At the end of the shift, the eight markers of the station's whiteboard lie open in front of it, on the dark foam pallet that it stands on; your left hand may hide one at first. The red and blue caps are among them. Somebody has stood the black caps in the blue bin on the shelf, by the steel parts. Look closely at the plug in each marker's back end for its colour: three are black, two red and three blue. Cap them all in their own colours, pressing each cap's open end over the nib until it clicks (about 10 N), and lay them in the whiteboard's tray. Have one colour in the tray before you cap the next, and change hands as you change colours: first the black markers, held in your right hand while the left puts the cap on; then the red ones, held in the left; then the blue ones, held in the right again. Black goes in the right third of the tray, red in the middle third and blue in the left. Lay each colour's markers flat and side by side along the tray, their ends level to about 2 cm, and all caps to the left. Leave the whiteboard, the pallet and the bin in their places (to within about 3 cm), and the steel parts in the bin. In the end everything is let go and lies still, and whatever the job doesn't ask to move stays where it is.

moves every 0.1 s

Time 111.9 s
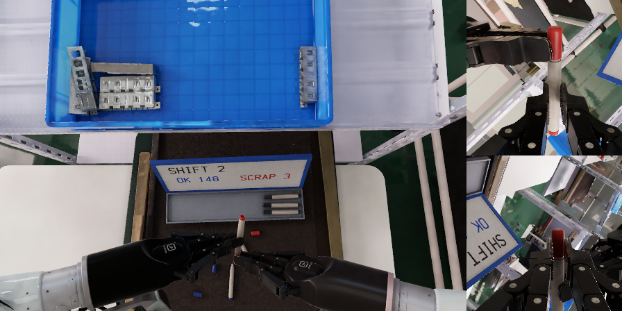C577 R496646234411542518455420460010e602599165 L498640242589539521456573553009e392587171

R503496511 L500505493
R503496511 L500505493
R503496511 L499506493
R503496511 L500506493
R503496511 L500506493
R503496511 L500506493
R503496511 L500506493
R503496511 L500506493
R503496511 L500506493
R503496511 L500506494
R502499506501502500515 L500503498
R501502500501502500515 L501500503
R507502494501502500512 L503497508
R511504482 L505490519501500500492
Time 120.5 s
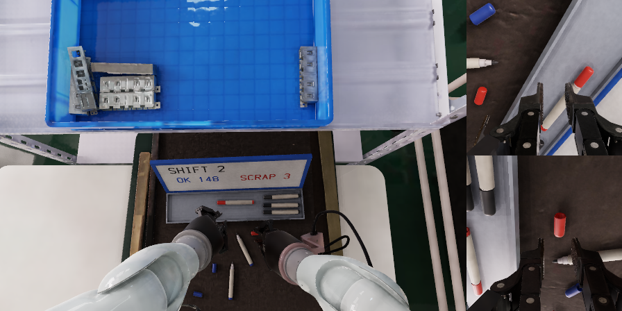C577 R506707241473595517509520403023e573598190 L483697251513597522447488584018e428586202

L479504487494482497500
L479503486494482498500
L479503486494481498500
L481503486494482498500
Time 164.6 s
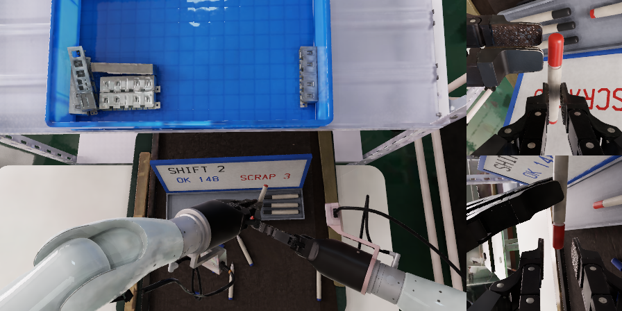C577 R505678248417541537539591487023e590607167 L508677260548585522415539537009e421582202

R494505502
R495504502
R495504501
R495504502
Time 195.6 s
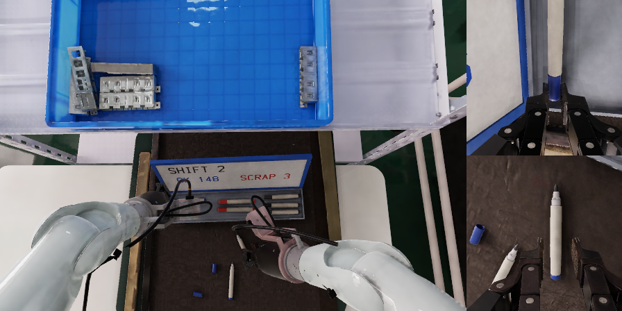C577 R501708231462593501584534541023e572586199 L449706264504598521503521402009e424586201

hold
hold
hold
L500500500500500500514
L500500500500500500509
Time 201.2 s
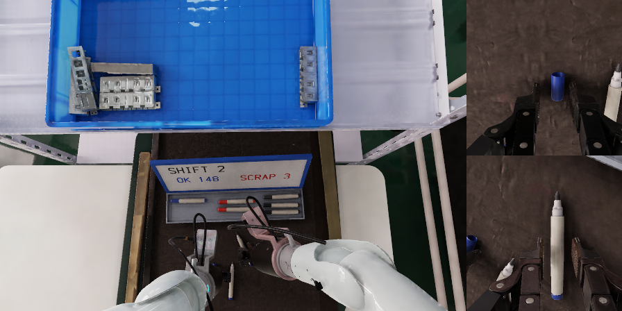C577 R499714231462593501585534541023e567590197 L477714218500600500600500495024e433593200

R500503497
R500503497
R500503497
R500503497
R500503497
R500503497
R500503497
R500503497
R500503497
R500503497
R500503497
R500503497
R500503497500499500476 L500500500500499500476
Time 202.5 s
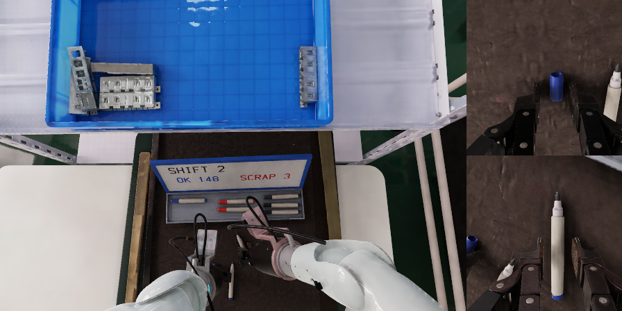C577 R499714231462593501584534541019e567590197 L478714218500600500600500495019e433593200

R500504497500499500476 L500500500500499500476
R500503498500500500485 L500501500500500500486
R500502499500500500491 L500501500500500500491
R500494499500500500491 L500495500500500500491
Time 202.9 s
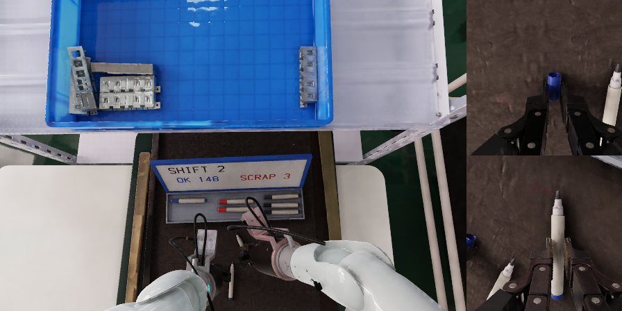C577 R498715231462592501584534541010e567590197 L477714218500600500600500495009e433593200

R501486498500499500491 L500490499500500500491
R501482502505493502491 L501481500499503498491
R501483504509488504491 L500475502498506497491
R502488502510485504491 L499476506498507495491
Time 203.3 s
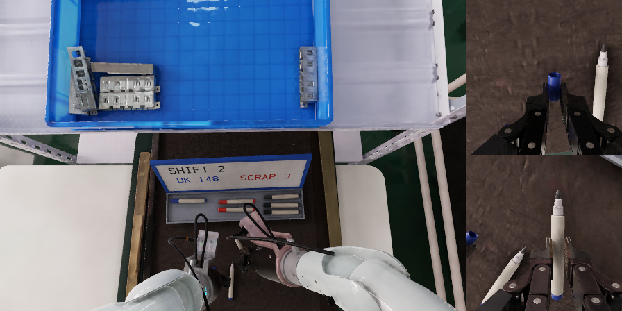C577 R498709230459591503578533554010e574588197 L479707216503600496599497489009e430589201

R501490503511485504491 L500479507499509494491
R500491503512485504491 L501481508500509493491
R500492502512485504491 L504482508500509493491
R500492503512485504491 L505482509500509493491
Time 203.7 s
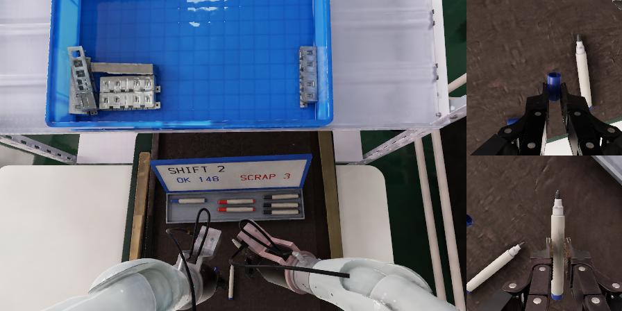C577 R498705231453588508561526575010e582588194 L481700217512599493595487473009e424585202

R500491503512486503491 L505483509500509493491
R500491503512486503491 L504483509501508492491
R499492504513485503491 L504483509501508492491
R500492504513487503491 L502483508501509493491
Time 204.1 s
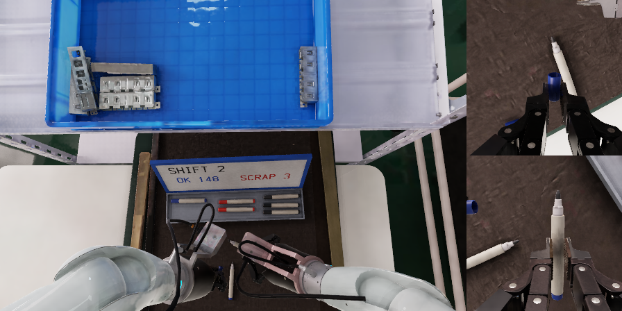C577 R498702233447584513542513590010e588588190 L483694219522597491588476459009e420582201

R499491503513487503491 L502482508501508493491
R500491503513487502491 L501482507501508493491
R499491504513487502491 L499484506501508493491
R499491504514487502491 L499485505501508493491
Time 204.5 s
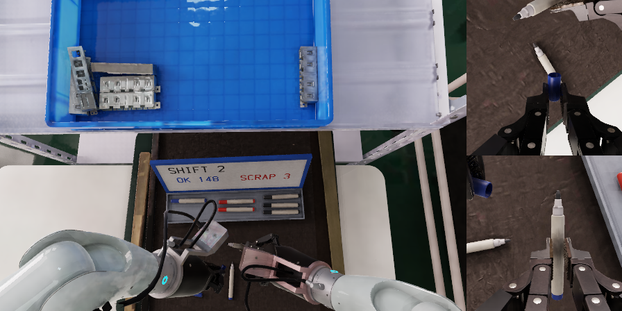C577 R498699234443580517525497597010e593589186 L485688220530595488580469448009e417579201

R499492504514488502491 L498486505501508493491
R499492503514488502491 L498488505501505495491
R499491504514488502491 L498489505
R500491504514489501491 L499493502
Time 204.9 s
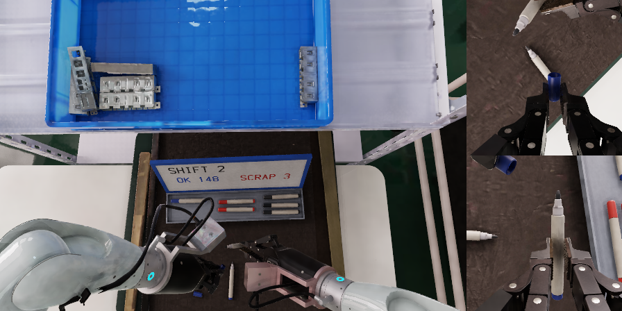C577 R498695235437574523504474596010e597591180 L485683222535593487573464442009e415578200

R500491504514489501491 L500496502
R499491504515488501491
R500491505515490501491
R500492503515490500491
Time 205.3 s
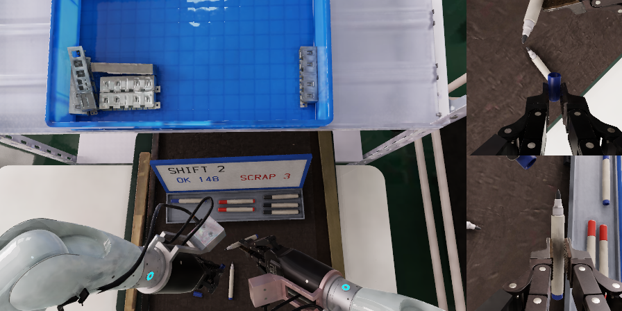C577 R497692237433569527488453587010e600594174 L485683222535593487573464442009e415578200

R499491502515490500491
R499491501515490500491
R499491500516490500491
R498492499516491500491
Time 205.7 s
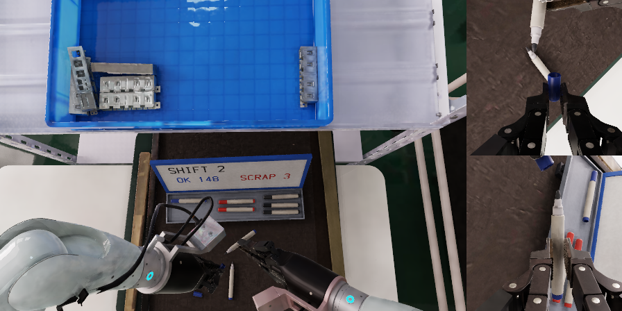C577 R497689237429564531475436573010e602597168 L485682222535593487573464442009e415578200

R498492498515491500491
R499493499515491499491
R500493500516492499491
R499494498516492499491
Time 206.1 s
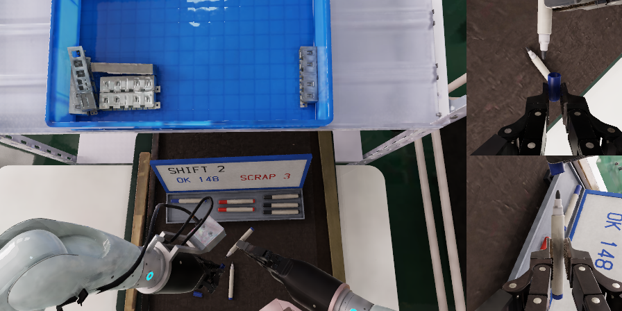C577 R496685237426556536463420548010e601603159 L485682222535593487573464442009e415577200

R498495497516493499491 Le499495502
R498494499516493498491 Le499495502
R498494498516493498491 L499500502
R498493499511495499491
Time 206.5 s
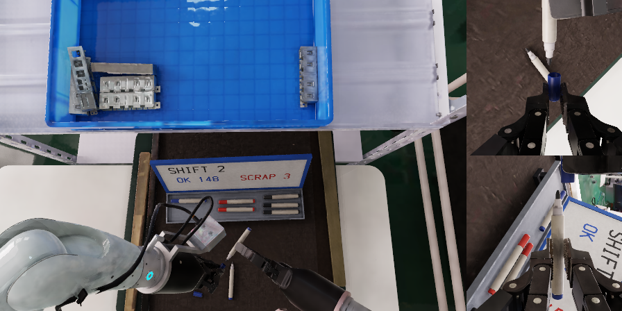C577 R495683236424550540456414524010e599607152 L485682222536593487573464442009e415576201

R498494497504498501491
R498493499
R498496499
hold
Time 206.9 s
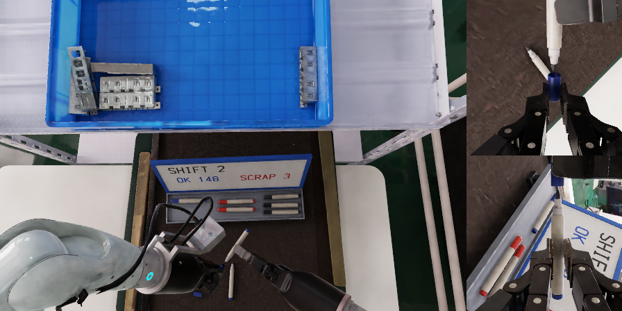C577 R495681236422548541457413521010e599608150 L485682222535593487573464442009e415576201

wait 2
L500500501
L500500502
L501500503
L503500503
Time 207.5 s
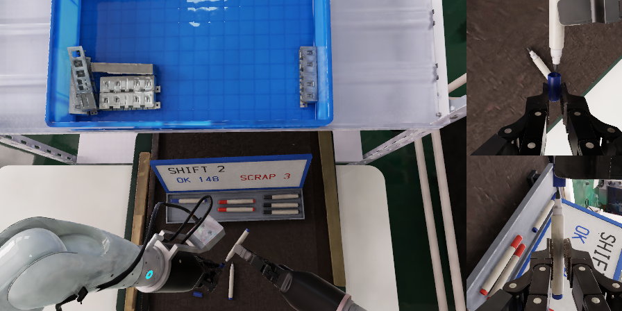C577 R495681236423549541456413521010e599608150 L485682222535593487573464442009e415576201

L504499504
L505499506
L505499508
L505499508
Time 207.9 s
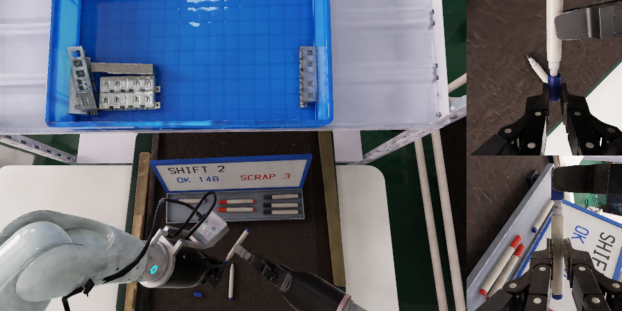C577 R495681236423548541456413521010e599608150 L487682224536593487573464442009e417576202

R500500499 L505499507
R499501498 L505499507
R498501496 L505499507
R496501495 L504499508
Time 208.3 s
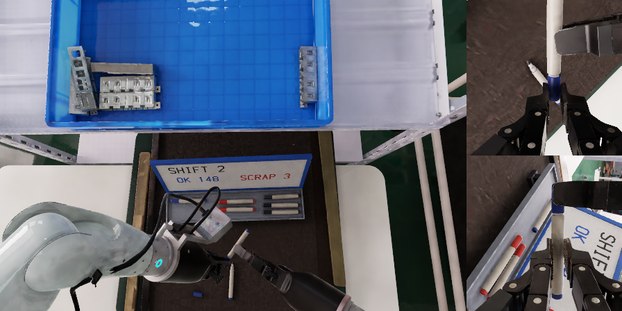C577 R495681236423549541456413521010e599608149 L488682226535593486573464442009e420576204

R494501492 L506498509
R494501492 L505498508
R494500491 L505498507
R494500491 L504498507
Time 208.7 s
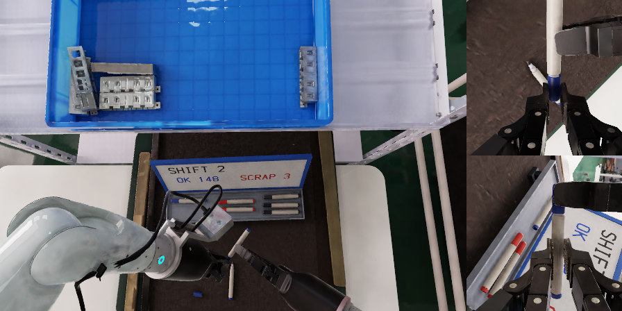C577 R495681236424549542456413521010e599608149 L488682226535593485573464442009e422575205

R494500491 L504498507
R493500491 L504498507
R493500491 L504498507
R493500491 L504498506
R493500491 L503498506
R493500490 L503498506
R493500490 L503498506
R493500491 L503498506
R493500491 L503498506
R493500491 L503498506
R493500491 L503498506
R493500491 L503498506
R493500491 L503498506
R494500492 L503498505
R494500492 L503498505
R494500492 L503498505
R494500492 L503498505
R497500496499498500515 L500499500
R500499500499498500515 L496500495
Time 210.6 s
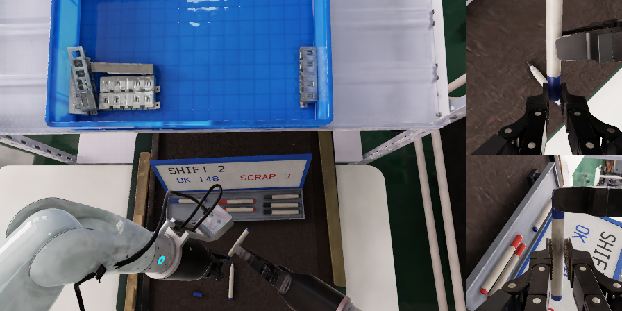C577 R495681236423549542456413521011e599608149 L488682227535593486573464442009e422575204

R506497502500499500513 L491502491
R515493510 L482507482
R517495510498503501500 L475513495502504503491
R516498509494504501500 L470519507504507505491
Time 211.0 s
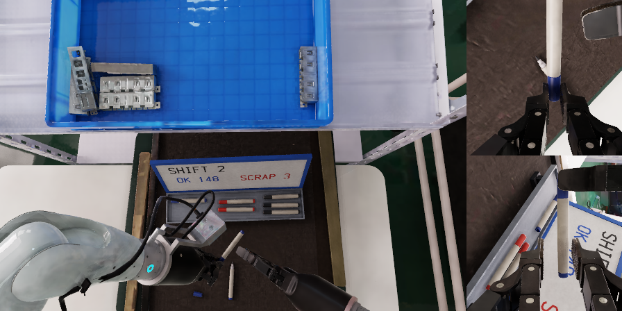C577 R497680234422549540456413523023e601607149 L485683226535593489571466439009e416576202

R516498512494505501500 L471519512504506506491
R509502514495505501500 L474519513504506506491
R502508511493506501500 L476519516505508505491
R498508512492507501500 L475519519505508505491
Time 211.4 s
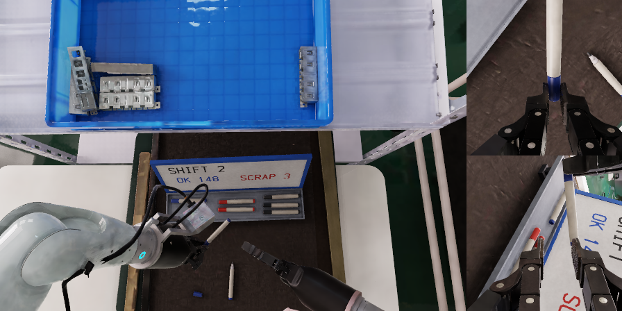C577 R500683236424553539461416538023e602605152 L473690236527596495565478428009e418577202

R500503511497504500500 L484513509502504504491
R501502512497504501500 L484512509502505504491
R502505512494506501500 L480513514503508505491
R501506513493507501500 L473515520504508506491
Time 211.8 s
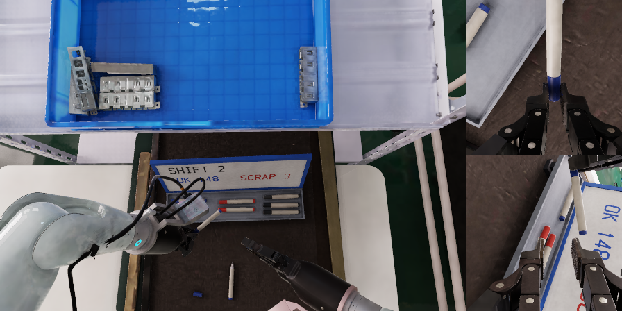C577 R500686238426555539465419547023e601605155 L466695243521598499559486420009e422577204

R501502511497504501500 L485509511502505503491
R502502511496504501500 L483506511503506504491
R502504511492507501500 L476506515505510505491
R501503512494506501500 L476505515504508505491
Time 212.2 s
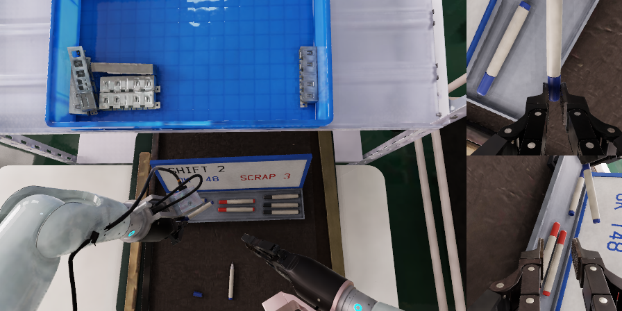C577 R500689240428558538470424557023e600604159 L458697251516599503550495414009e424577205

R501502512494507501500 L479501512504510505491
R502504511490510502500 L480498512505514506491
R501501511490509501500 L482501511505516506491
R503500511490510501500 L484506508505516506491
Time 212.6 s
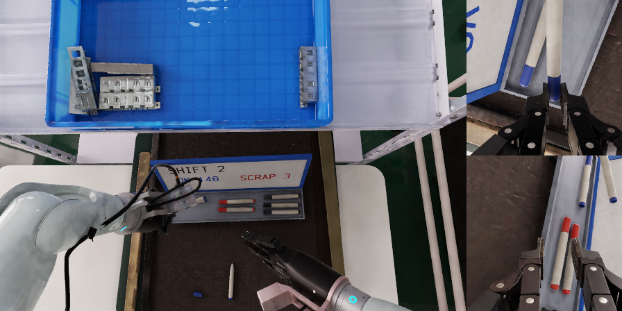C577 R500691241431562537480434573023e600601164 L452697258510599509532506405009e424576205

R502499511491510501500 L490511502504516506491
R502500510491510501500 L495514497503516506491
R502499510492509502500 L497513494502514505491
R502499511492509502500 L498511493502513504491
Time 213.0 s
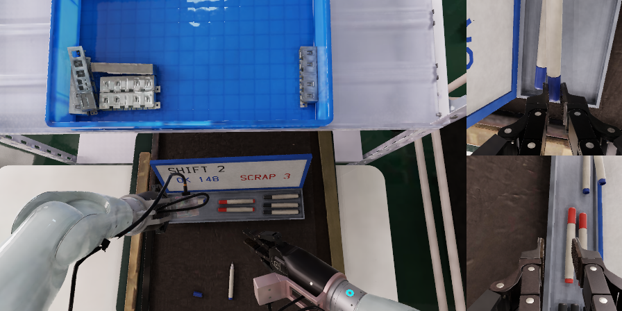C577 R500693242434566537493447584023e601596171 L451700260506599514511514402009e424578205

R501500510490511502500 L497510494501509503491
R500499511492510501500 L495510493500506503491
R498498510493509501500 L496509494499503502491
R499499509492510501500 L498510494
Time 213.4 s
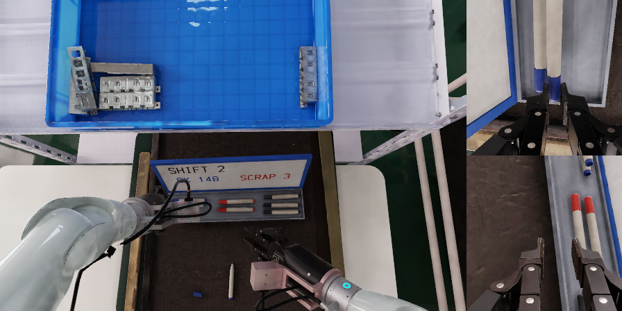C577 R501695243438570536509461592023e599594175 L450703260505599516503516401009e424579204

R499498509492510501500 L499510494
R499498510492510501500 L499510494
R498498508494509501500 L499508494
R498497507496507501500 L499507494
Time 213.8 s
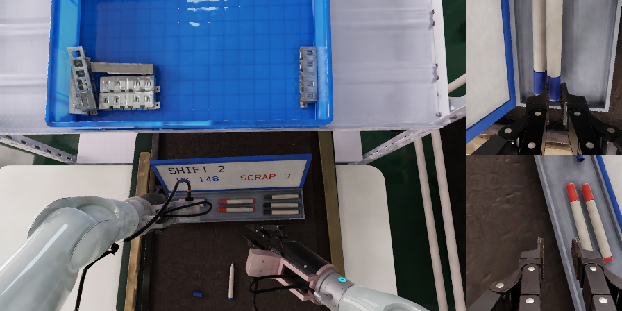C577 R501696244442574536522472593023e597595176 L450705260504599516503516401009e425580204

R498497505499503501500 L500505494
R499497505 L499504494
R499497504 L499503494
R499497505 L499503493
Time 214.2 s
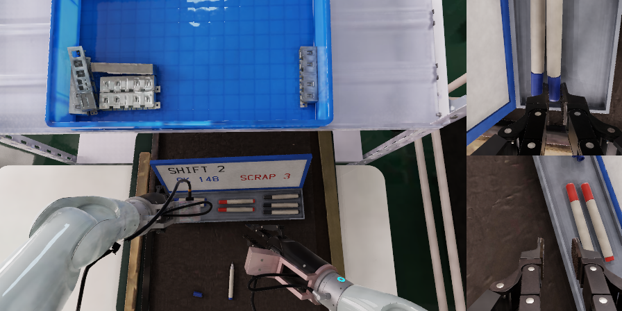C577 R501696244443574535524473593023e597596176 L450705260504599516503516401009e425580204

R499496505 L499503493
R499496505 L499503495
R499497504 L498502497
R499497503 L499501498
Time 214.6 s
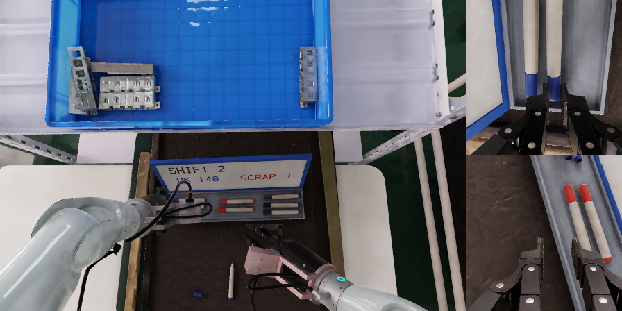C577 R501696245443573536524473593023e597596176 L450706259504599515503515401009e425581204

R500498502
hold
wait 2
L500500500500500500514
L500500500500500500509
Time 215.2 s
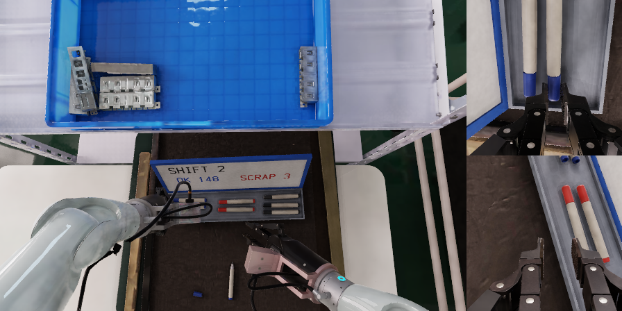C577 R501695245443573536524473593023e597596176 L450706259504599515503514401014e425581204

L500500500500500500507
hold
R499501496497500500500 L500492499
R498502492494501499500 L500485498
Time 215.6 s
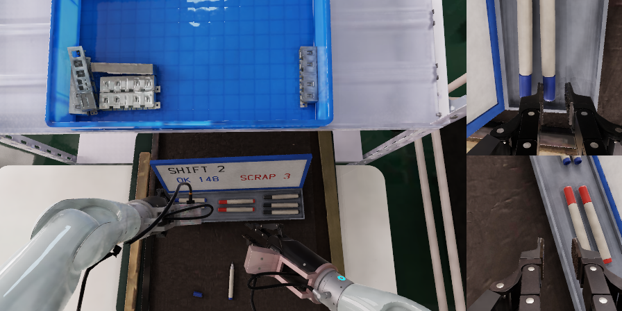C577 R500695244443574535525475594023e596595177 L450705258505599514503514401018e424580204

R497505485490502498500 L501477491499501498500
R495506478487502497500 L502473482497502497500
R496504482489502498500 L500479484498501497500
R496504483490502497500 L502492482498501496500
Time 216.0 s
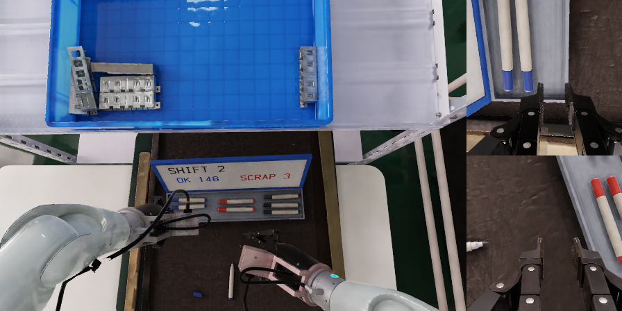C577 R499697239445580526527488596023e594593181 L452697252508599511502510401018e418576203

R497506480489503496500 L505503473496502495500
R496505479489503496500 L507509466495502495500
R496506479489504495500 L507508465495502495500
R496506479489505495500 L508507464495502495500
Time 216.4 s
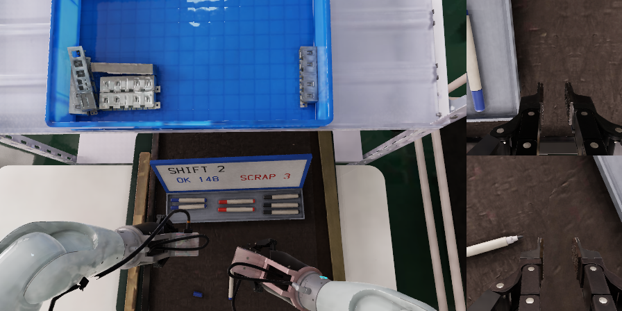C577 R497699230451586514534503594023e588592187 L456699238516599503498503400018e412578198

R496505480490504494500 L508506465495502495500
R498505481490506494500 L508505464496502495500
R497503483491507495500 L508504465496502494500
R499504483492507495500 L508503464495502494500
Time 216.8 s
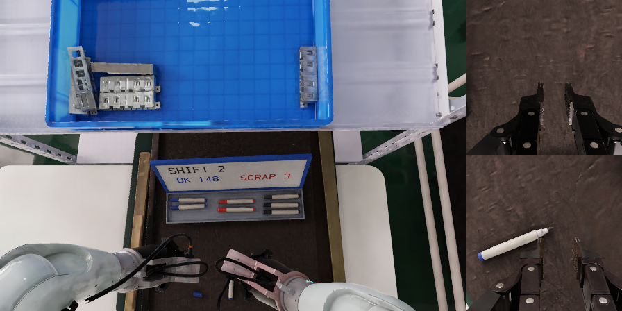C577 R496700222459591506543514589023e582591191 L460701223524597496494497400018e406580193

R498504482491510495500 L507503465495501495500
R497503481490512496500 L508502465495502495500
R498501487493507497500 L504501477497502496500
R499501489493509498500 L502500482498501497500
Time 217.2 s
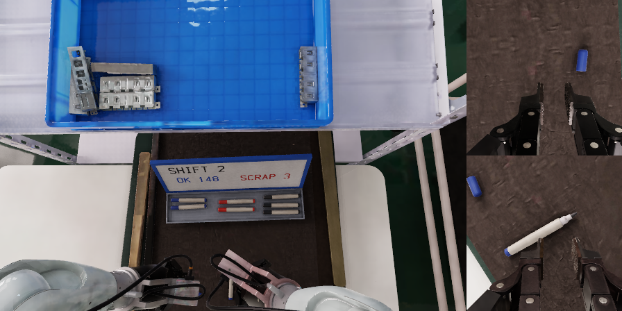C577 R495701216463593501556522580023e577591193 L463701211529595489491491401018e403581189

R498502487491514498500 L504499481499501497500
R497505486491516498500 L505501479498502497500
R496507487492517498500 L504502482498502498500
R498505493496510499500 L502501491
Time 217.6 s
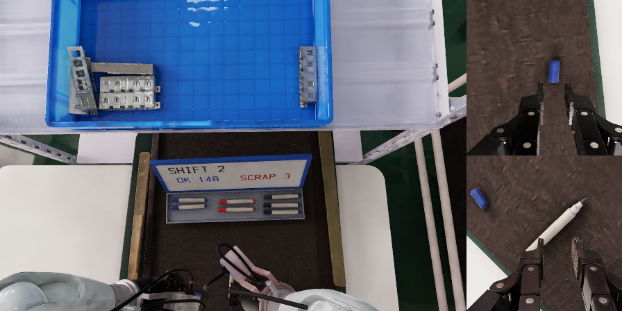C577 R494702212465594498573528563023e574593193 L464702204532594486488489401018e401582186

R498504495496509500500 L502502495500501499500
R499504497495515499500 L501504496501502499500
R499506497494518499500 L502505496
R497506496494517500500 L501506497501502500500
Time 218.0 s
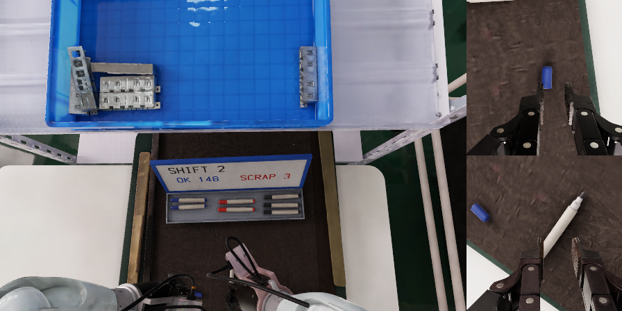C577 R493703211465594499584532544023e574595192 L465703202533593486486490402018e400583186

R498506497494518499500 L501506499
R499506498494518499500 L502506499501503500500
R498506498495517500500 L503506500502503500500
R499507497495518500500 L502506500
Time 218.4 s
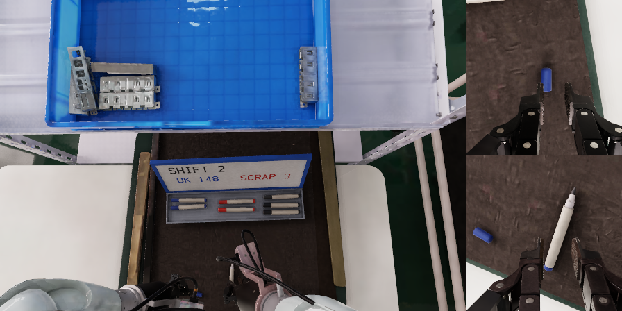C577 R492705211466594501593534517023e573598190 L466705201532594486483491402018e401584185

R499506497494518500500 L503506499502502500500
R499506498494517500500 L502506500
R498505499496512500500 L502505500
R499505498498506500500 L502504501
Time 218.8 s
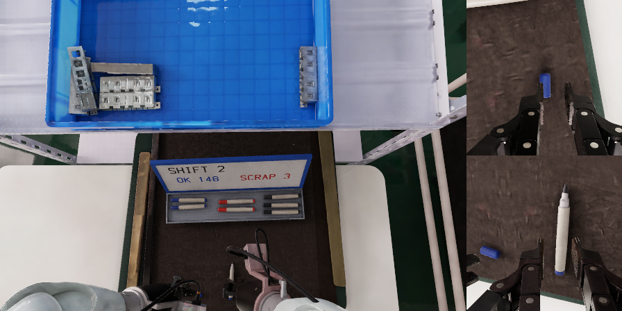C577 R491707211465594502594535496023e572600188 L467707201532594487481493402018e401585185

R500503498 L500503502
R500502498 L500501502
R500502499 L499501502
R500501499 L499501502
R500501498 L499501502
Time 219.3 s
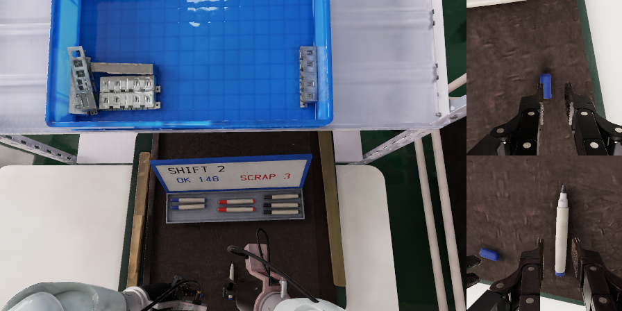C577 R491708211465594502594535495023e572601187 L467707201532594487481493402018e401585185

hold
hold
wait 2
R501505499 L500500500501501500506
R502509498 L500500500501501500506
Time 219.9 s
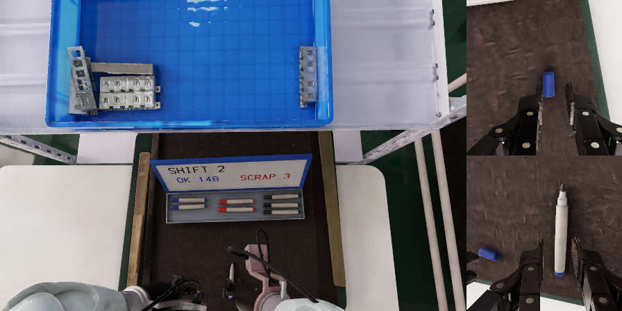C577 R491709210465594502594535495023e572601187 L467708201532594487481494402021e401586185

R499514499 L501502501500500500505
R496516500 L499506504
R495513500 L500506504
R497507500 L503507501
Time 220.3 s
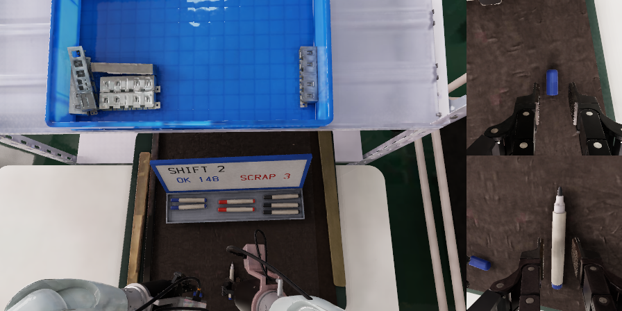C577 R490714210465594502594535494023e570603186 L466709202532594487481493402024e402586185

R499503500 L505507500
R500502500 L505508499
R500503500 L504508499
R500503500e500495505 L503508499
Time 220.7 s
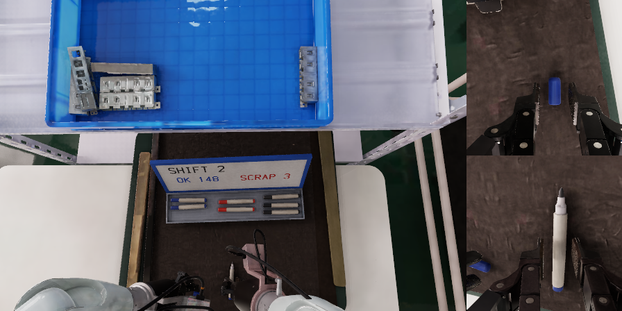C577 R490714210465594502594535495024e570603186 L468713202532594487481493402024e404588186

R500503500e500495505 L503507499
R502504499 L502505499
R502504499 L501503499
R502504499 L501502499
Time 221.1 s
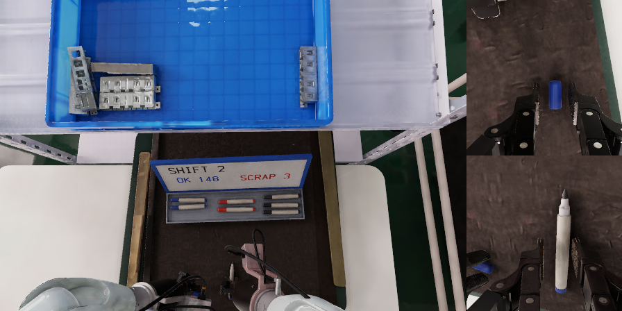C577 R489714210465594502593535495024e570602187 L468714202532594487481493402024e405589186

R503504499 L501502499
R500500500 L500500500
R500500500
R503498502
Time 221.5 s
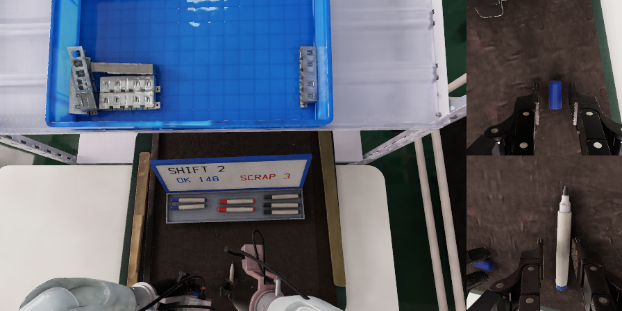C577 R489714210465594502594535495024e570602187 L468714202532594487481493402024e405589186

R502497501
R502497502
R501499502
R501499503
R501499502
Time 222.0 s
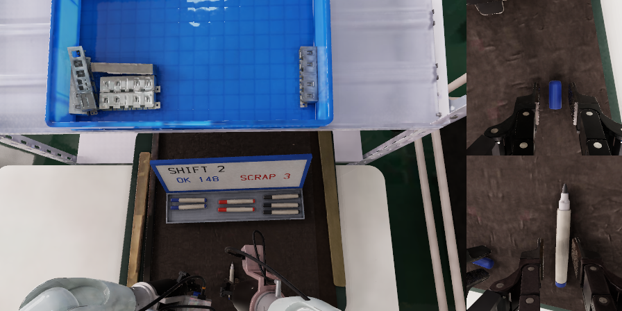C577 R489713210465594502594535495024e570602187 L468714202532594487481493402024e405589186

R502502503
R503505503
R502506503501501500500
R500504500
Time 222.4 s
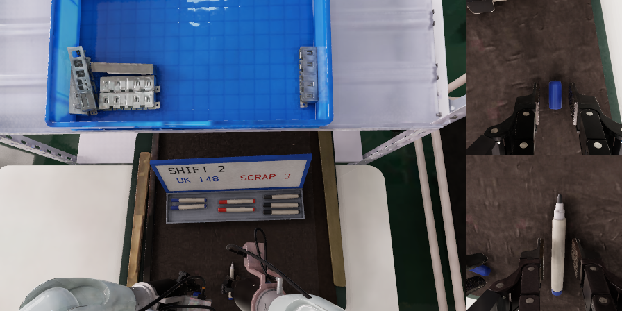C577 R490714211465594503594535494024e570602187 L468714202532594487481493402024e405589186

R500503499
R501503498
R501503498
R502503498
R502503498
R501503498
R501503498
R502503498
R502503498
R501503498
R501503498
R502503498
R502503498500500500476 L500500500500500500476
